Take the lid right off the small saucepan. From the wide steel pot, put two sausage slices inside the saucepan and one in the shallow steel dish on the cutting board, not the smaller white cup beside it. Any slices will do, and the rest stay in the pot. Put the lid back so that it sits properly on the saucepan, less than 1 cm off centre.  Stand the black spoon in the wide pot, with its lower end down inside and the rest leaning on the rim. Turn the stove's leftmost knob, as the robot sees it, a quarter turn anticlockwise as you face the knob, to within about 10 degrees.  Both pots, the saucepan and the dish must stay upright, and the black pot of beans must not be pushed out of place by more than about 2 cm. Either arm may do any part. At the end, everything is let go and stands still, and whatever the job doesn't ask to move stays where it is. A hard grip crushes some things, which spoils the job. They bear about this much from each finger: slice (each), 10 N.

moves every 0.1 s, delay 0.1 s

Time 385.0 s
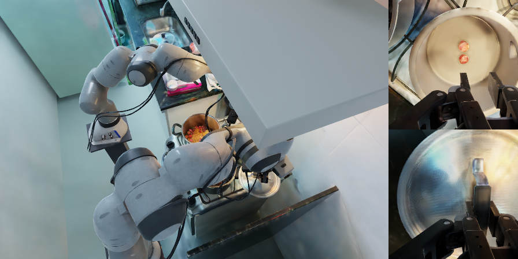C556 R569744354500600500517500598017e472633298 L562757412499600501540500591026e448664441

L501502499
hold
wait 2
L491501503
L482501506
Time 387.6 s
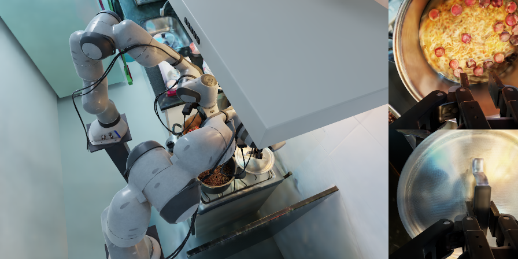C556 R567745383500600501517499599017e480640308 L509764430499600500534500594026e413633446

R500500525 L491525503
R500500526 L495526503
R499500526 L500527502500499499500
R499499526 L501527501
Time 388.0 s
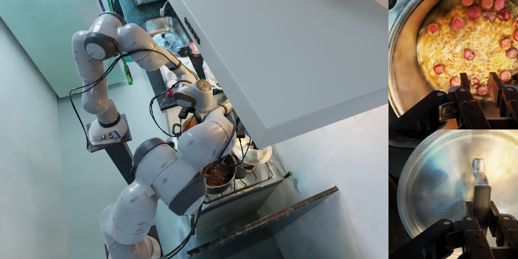C556 R566745394500600501517499599017e483644313 L506775431499600499533501594026e417635447

R500500526 L501527501
R500502526 L501527501
R499507524 L502525501
R499511522 L502523500501499500500
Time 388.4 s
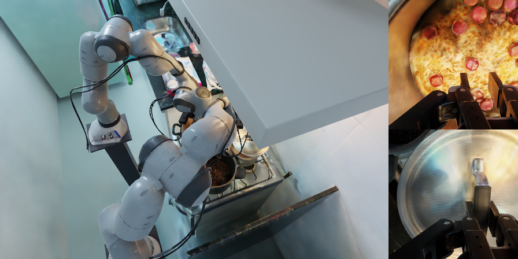C556 R565746405500600500517500599017e486649319 L505786431499600499533501594026e424639448

R500518516 L502512500
R501522511 L502502501
R501514505 L501497502
R501511501 L499499502
